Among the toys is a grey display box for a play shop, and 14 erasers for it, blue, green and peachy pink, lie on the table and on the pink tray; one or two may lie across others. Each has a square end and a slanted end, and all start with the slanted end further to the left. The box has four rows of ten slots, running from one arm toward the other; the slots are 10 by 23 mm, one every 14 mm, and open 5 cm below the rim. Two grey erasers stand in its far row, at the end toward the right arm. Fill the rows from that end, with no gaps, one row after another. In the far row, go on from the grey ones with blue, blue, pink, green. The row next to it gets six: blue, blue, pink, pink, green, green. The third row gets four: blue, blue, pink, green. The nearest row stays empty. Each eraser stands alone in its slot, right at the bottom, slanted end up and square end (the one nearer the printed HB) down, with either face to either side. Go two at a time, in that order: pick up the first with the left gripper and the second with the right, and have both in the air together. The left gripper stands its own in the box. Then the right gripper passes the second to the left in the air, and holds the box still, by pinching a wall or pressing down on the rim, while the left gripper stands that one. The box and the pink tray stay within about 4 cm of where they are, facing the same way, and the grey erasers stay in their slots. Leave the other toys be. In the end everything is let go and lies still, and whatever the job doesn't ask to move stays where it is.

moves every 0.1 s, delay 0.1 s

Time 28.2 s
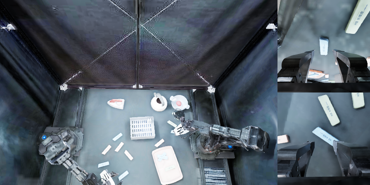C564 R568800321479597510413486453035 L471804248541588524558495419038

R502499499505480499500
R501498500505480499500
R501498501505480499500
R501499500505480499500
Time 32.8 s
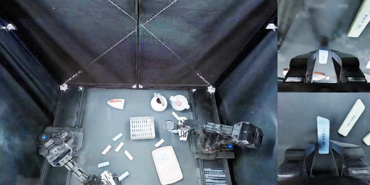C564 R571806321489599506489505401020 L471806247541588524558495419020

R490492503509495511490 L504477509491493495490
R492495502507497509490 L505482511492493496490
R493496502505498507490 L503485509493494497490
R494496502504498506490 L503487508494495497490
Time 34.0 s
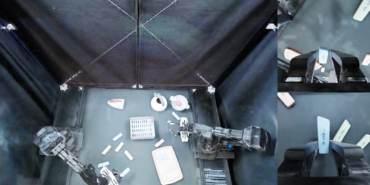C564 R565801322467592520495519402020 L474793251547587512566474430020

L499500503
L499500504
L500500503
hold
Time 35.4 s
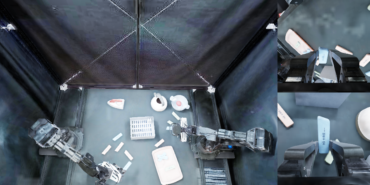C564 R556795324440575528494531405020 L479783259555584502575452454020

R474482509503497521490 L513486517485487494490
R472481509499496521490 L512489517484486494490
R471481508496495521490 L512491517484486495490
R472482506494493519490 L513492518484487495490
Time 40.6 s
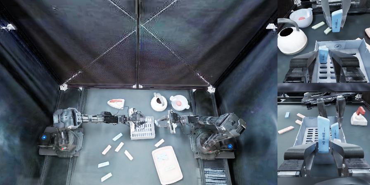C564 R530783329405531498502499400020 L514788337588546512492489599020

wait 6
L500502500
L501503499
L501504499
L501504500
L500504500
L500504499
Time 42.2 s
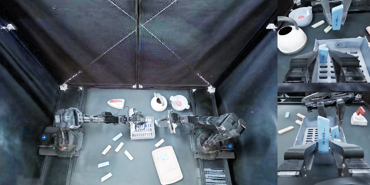C564 R530783329405531498502499400020 L515790337588546512492488599020

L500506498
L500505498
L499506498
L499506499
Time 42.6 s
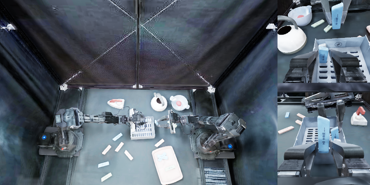C564 R530783329405531498502499400020 L515790337588547512493488599020

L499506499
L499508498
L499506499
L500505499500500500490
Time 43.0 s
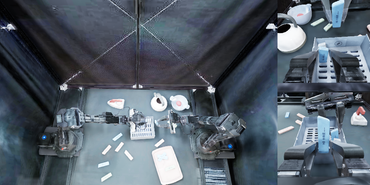C564 R530783329405531498502499400020 L515792337587547512492489599020

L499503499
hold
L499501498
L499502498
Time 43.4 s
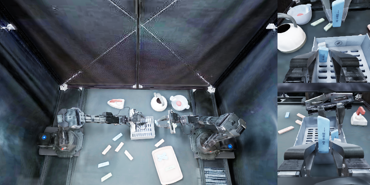C564 R530783329405531498502499400020 L515793337588547512492489599020

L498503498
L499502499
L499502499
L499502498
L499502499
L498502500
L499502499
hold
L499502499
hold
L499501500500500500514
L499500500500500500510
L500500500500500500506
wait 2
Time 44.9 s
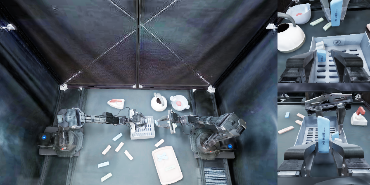C564 R530783329405531498502499400020 L515793336588547512493489599029

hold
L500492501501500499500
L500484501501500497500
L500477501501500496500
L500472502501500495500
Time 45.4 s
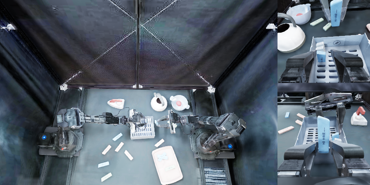C564 R530783329405531498502499400020 L515792336588546512493488599029

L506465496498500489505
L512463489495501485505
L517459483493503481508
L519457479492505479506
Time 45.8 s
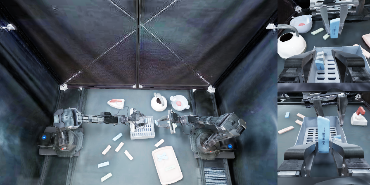C564 R530783329405531498502499400020 L517783335592537510492493599034

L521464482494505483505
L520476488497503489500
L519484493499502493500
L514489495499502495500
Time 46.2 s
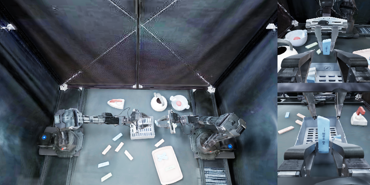C564 R530783329405531498502499400020 L522775331597523505495500600039

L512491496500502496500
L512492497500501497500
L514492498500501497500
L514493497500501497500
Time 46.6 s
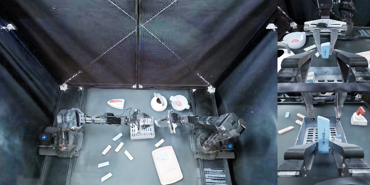C564 R530783329405531498502499400020 L525775330598521504496501600039

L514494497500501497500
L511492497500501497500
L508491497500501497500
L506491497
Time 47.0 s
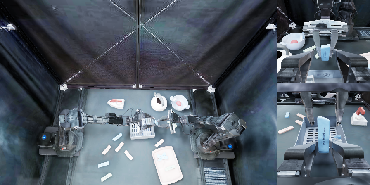C564 R530783329405531498502499400020 L527776330598520504496501600039

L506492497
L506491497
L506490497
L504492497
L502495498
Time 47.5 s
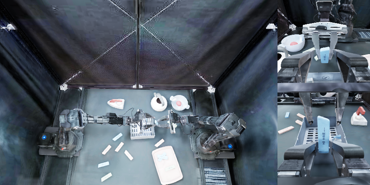C564 R530783329405531498502499400020 L528774330598519503497501600039

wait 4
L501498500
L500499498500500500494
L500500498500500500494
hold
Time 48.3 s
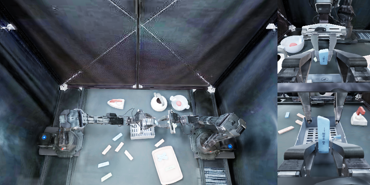C564 R530783329405531498502499400020 L529774329598518503497501600036

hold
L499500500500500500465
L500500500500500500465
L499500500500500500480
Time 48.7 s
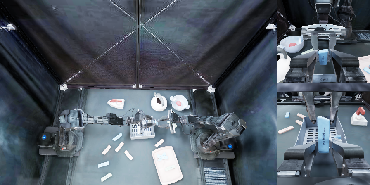C564 R530783329405531498502499400020 L529774329598518503497502600019

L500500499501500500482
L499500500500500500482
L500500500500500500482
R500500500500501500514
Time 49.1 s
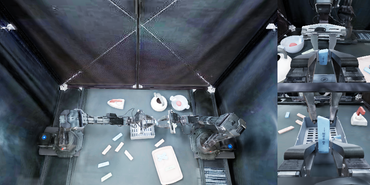C564 R530783329405531498502499400020 L529774329598518503497502600018

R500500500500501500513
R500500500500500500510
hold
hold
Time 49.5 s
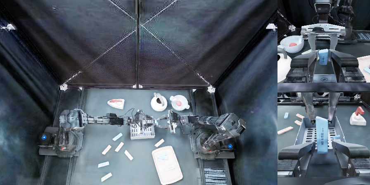C564 R530783330405531499501499400031 L529774329598518503497502600018

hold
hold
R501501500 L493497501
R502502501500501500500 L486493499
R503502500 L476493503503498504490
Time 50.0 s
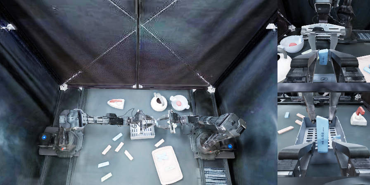C564 R530783329405531498502499400031 L528774329598518503497501600018

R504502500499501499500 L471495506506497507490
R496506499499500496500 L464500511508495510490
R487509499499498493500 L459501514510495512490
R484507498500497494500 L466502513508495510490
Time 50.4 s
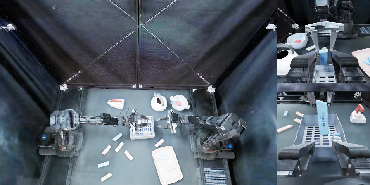C564 R530785330406534499501499400031 L518771329597525507495493600018

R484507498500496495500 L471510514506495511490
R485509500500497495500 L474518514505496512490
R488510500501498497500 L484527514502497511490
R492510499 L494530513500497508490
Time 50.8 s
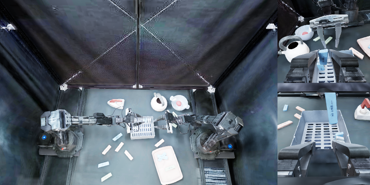C564 R526788329408540496504499400031 L509773333593535513493484598018

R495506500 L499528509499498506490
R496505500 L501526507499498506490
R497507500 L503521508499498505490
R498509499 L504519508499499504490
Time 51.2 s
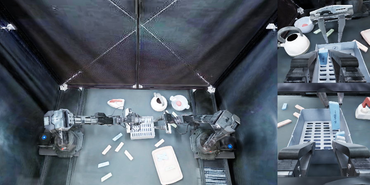C564 R524790329408539496504499400032 L509780334590541514492484598019

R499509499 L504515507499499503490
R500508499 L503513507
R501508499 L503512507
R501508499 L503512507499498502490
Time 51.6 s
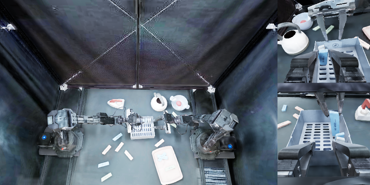C564 R524790329408538496504499400032 L510784335589544513493484598018

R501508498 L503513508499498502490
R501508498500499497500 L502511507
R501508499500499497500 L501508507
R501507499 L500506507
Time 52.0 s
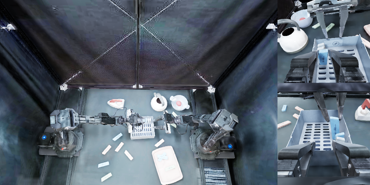C564 R524790329407538496504499400032 L511787335588545514493484599018

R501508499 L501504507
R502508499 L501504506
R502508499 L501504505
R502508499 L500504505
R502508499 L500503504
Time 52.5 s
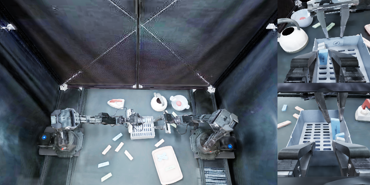C564 R523790329408538496505500400032 L511788336588545514492484598018

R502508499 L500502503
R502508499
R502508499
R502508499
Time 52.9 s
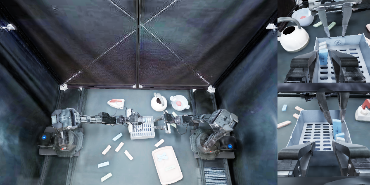C564 R523790329408538496505500400032 L511788337588546515492484598018

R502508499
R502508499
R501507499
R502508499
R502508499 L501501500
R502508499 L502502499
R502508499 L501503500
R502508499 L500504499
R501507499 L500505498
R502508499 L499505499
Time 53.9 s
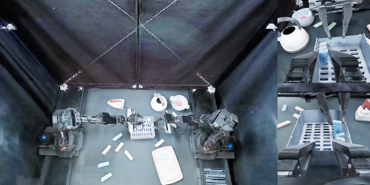C564 R523790329408538496505500400032 L511789337588545515491484598018

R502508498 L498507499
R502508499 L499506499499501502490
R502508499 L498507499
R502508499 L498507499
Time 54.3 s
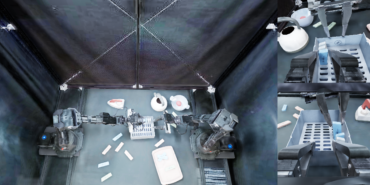C564 R523790329408538496505500400032 L512790337588545514492484598018

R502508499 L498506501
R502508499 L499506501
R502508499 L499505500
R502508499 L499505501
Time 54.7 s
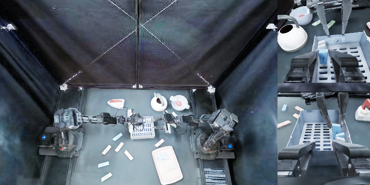C564 R523790329408538496505500400032 L512791337588546514493484599018

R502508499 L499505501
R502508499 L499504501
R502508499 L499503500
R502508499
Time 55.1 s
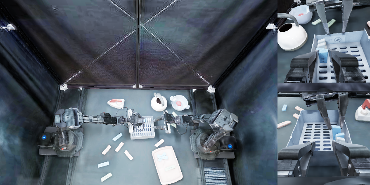C564 R523790329408538496505500400032 L512792337588546514493485599018

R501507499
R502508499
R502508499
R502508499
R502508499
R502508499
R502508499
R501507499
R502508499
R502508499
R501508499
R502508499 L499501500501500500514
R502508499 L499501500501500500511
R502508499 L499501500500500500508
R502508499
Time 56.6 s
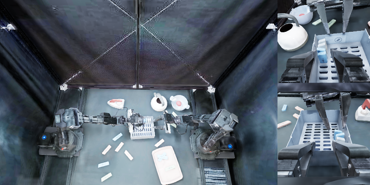C564 R523790329408538496505500400032 L512792337588546514493484598028

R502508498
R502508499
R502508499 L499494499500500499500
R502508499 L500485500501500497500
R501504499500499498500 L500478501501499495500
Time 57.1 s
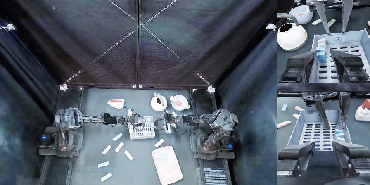C564 R523790329408538496505500400032 L511792337588546514493484598028

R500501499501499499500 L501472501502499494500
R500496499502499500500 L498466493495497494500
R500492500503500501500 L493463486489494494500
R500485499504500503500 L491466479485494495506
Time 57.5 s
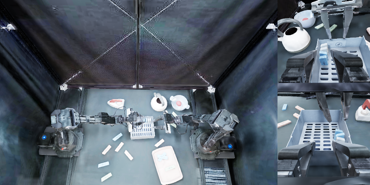C564 R524790329408538496505501400032 L510785337589542516488488599028

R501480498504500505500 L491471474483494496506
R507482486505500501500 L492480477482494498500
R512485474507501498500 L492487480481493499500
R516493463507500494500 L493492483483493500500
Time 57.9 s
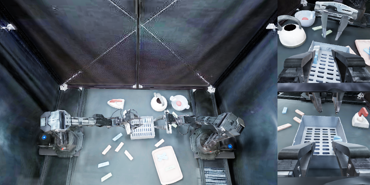C564 R525784328407536499504507400032 L506778331589543515478511597033

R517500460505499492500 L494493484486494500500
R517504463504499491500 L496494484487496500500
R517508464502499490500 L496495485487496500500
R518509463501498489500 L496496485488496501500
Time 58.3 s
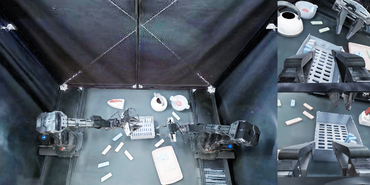C564 R530783314410544501506513401032 L504777327587547515469529591033

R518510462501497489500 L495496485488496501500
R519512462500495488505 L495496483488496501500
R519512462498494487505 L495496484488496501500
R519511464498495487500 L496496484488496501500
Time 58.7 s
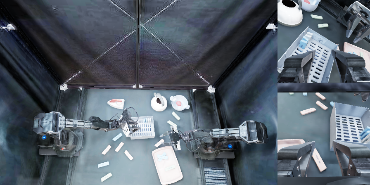C564 R536785301417555497512513402035 L502778323585551513462542582033

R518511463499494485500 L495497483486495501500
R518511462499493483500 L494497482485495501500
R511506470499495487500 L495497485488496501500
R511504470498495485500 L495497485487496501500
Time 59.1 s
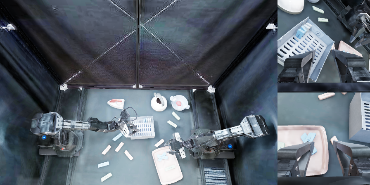C564 R544790288429570491522509403036 L499778319583555511454555570033

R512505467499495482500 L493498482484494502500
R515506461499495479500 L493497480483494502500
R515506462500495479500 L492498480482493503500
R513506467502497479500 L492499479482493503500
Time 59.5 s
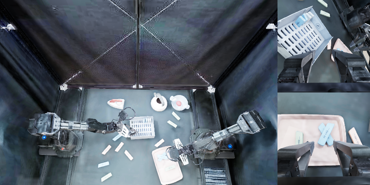C564 R549793277447583486529503404036 L496778315580559507446566552033

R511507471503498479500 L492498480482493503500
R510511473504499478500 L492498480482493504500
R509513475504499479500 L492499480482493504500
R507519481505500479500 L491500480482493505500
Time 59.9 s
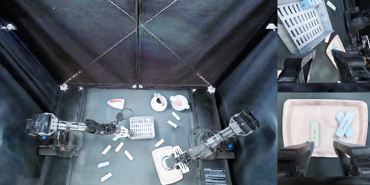C564 R554797268471595489530498405036 L493779310577564502438573528033

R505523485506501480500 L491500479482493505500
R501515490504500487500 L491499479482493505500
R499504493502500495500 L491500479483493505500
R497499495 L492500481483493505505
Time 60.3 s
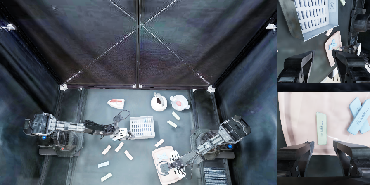C564 R556804264492600495528497404036 L490779304573569495431573502033

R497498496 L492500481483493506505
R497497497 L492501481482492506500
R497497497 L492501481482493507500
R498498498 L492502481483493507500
